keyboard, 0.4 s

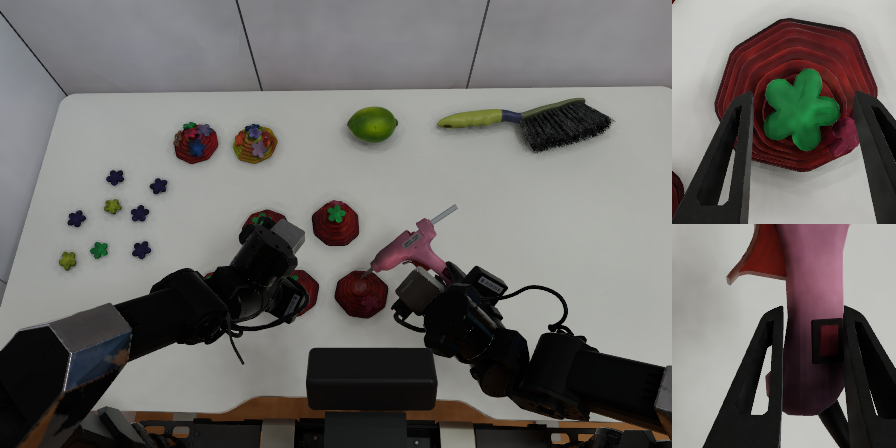R 114 714 248, -17 58 79, 60 -58 56, 24. L -116 788 267, 27 86 43, 84 0 -54, 41. Camera 846, -5 91 42, 100 5 0

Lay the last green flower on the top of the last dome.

R> x24 L> a9 r22 w2 q1 z2
